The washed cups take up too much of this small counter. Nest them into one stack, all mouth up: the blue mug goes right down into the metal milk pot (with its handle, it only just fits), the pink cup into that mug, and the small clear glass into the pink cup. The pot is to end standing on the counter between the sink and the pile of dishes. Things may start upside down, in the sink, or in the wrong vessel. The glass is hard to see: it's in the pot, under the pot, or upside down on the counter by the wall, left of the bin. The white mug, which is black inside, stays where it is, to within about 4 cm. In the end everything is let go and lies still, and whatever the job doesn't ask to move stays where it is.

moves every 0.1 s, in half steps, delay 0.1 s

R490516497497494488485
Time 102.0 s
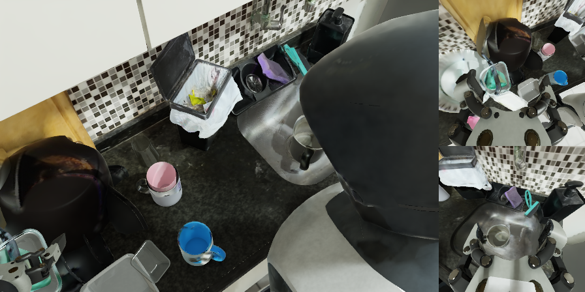C560 R595691420418522553555500584121e638715322 L413659294484557580598498521121e463672198

R478530496494488475485
R463550493491478460464e578450531
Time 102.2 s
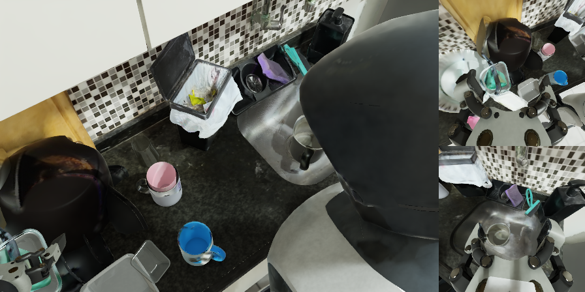C560 R593694420418530550551497586108e641713324 L413659294484557580598498521121e463672198

R455562492490472448472e596428549
R458574486487470440460
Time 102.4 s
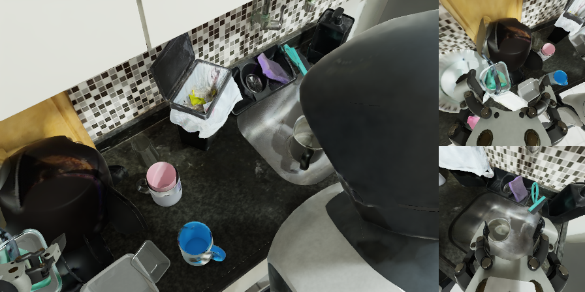C560 R588700419420545541542493590083e649707328 L413659294484557580598498521121e463672198

R458574482487470440469
R464578474487468440462e561400585
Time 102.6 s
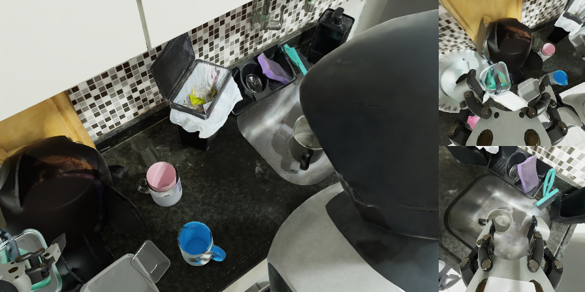C560 R584708418428563530531490595058e655699335 L413659294484557580598498521121e463672198

R467582466488468438476e556380594
R483600447487466431488
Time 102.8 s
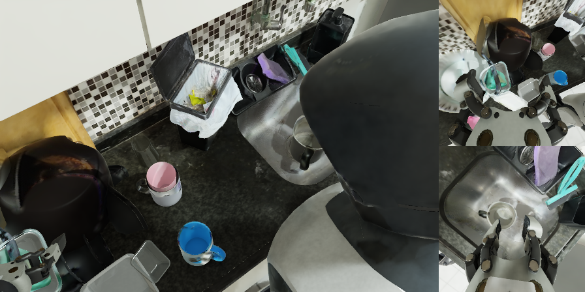C560 R579716414440578519518490598036e660689344 L413659294484557580598498521121e463672198

R490608433486462429500
R497606428487464431500e469426601
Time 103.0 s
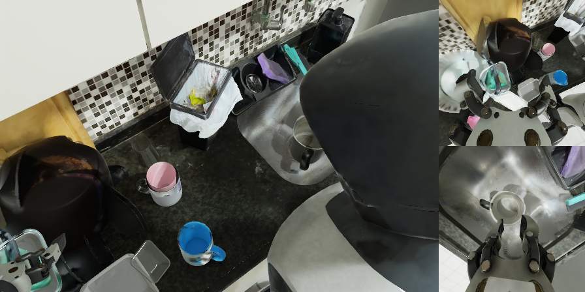C560 R577729405462592506501494600034e661678356 L413659294484557580598498521121e463672198

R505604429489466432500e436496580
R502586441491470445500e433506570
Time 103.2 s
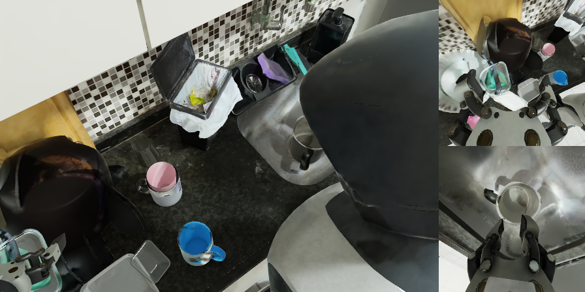C560 R578739399482598499491499600034e656677363 L413659294484557580598498521121e463672198

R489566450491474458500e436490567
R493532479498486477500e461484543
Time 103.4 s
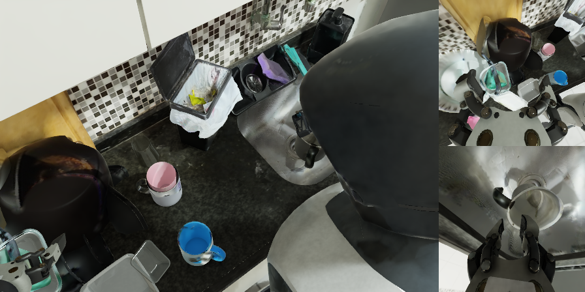C560 R577744395492600496484503599034e652676366 L413659294484557580598498521121e463672198

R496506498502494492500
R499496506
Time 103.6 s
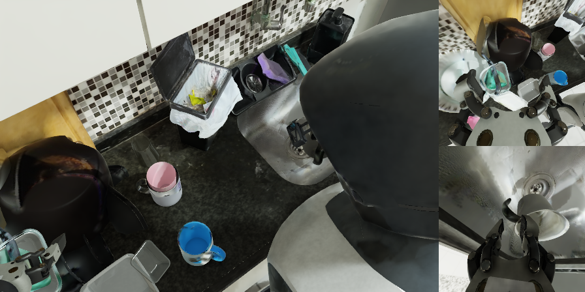C560 R577745394496600496482503598034e650675369 L413659294484557580598498521121e463672198

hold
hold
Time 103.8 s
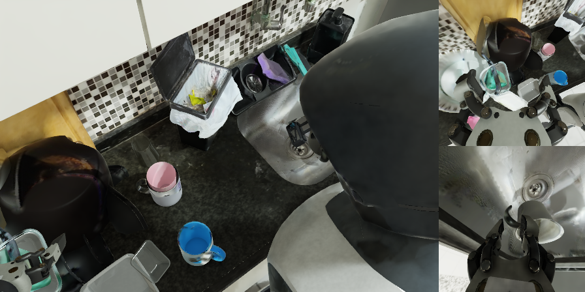C560 R577745394496600496482503598034e650675369 L413659294484557580598498521121e463672198

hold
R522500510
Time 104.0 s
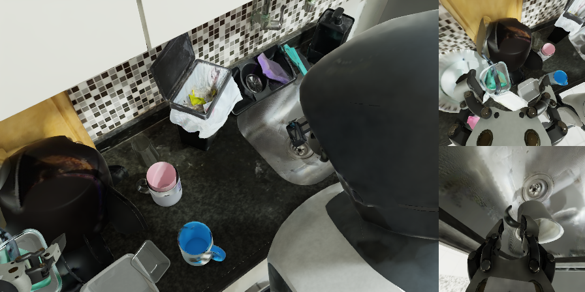C560 R577745394496600496482503598034e650674369 L413659294484557580598498521121e463672198

R542500518
R567498531499498497500
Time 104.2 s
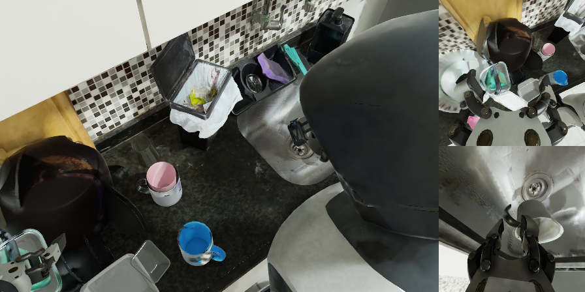C560 R580745396495600496481503598034e652672368 L413659294484557580598498521121e463672198

R583498536
R573502533
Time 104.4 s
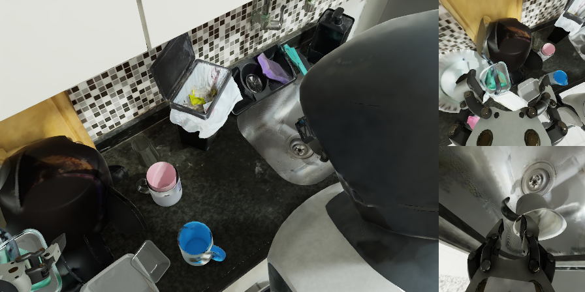C560 R587745399495600495479504598034e655668367 L413659294484557580598498521121e463672198

R561506525502500496500
R531524513
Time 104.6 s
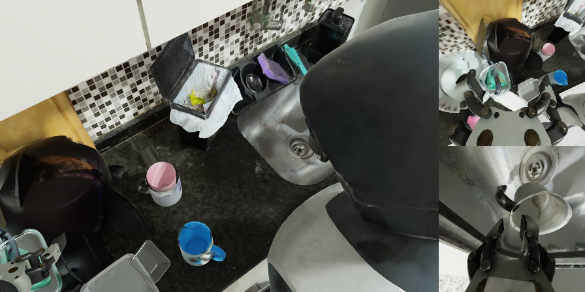C560 R594746403496600496479503598034e658664365 L413659294484557580598498521121e463672198

R513538504
R501548494
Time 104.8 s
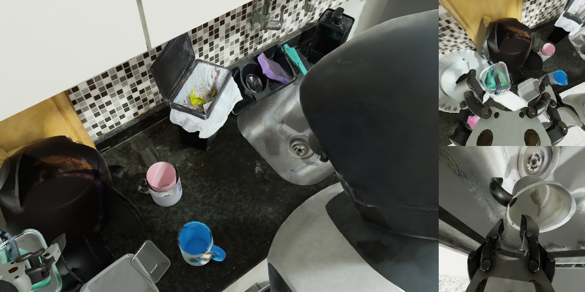C560 R595749403497600497479503598034e658665365 L413659294484557580598498521121e463672198

R498552495
R500534496497500501466
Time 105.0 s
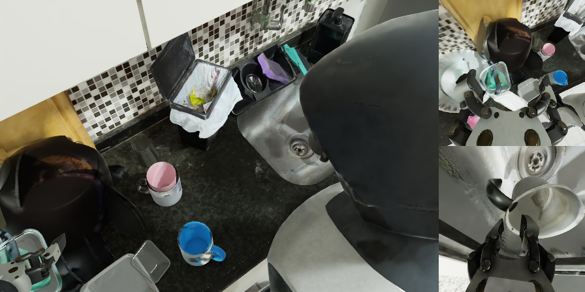C560 R595753403497600497479503598034e657667365 L413659294484557580598498521121e463672198

R500512496497500501466e498496504
R500502500500500500479e500492504
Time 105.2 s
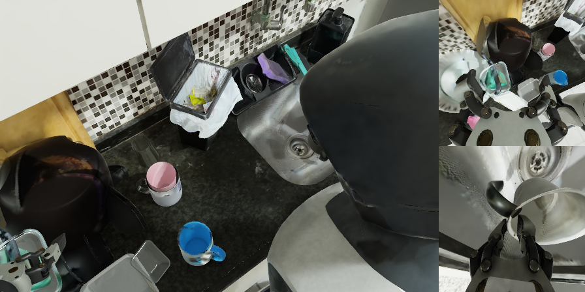C560 R595755403496600495479504598012e657667366 L413659294484557580598498521121e463672198

R502500501500500500489
R500500500500500500489
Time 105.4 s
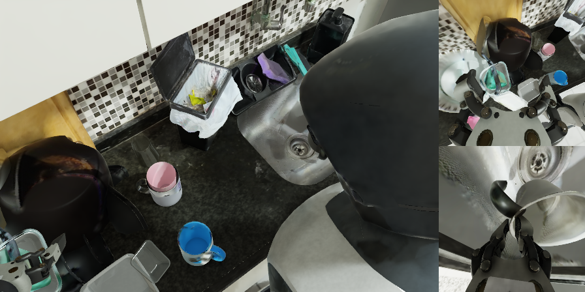C560 R595755403496600495479504598012e657667366 L413659294484557580598498521121e463672198

R500500500500500500489
hold
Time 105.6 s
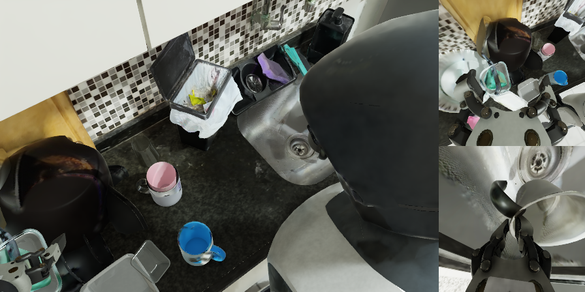C560 R595755402496600495479504598012e657666366 L413659294484557580598498521121e463672198

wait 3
R500478500
R498456499
R478424491503492499490
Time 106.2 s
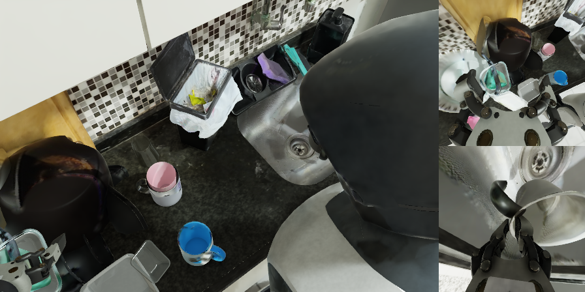C560 R595752402497600494479505598012e657665366 L413659294484557580598498521121e463672198

R458404482504484502490
R436394471503478504490
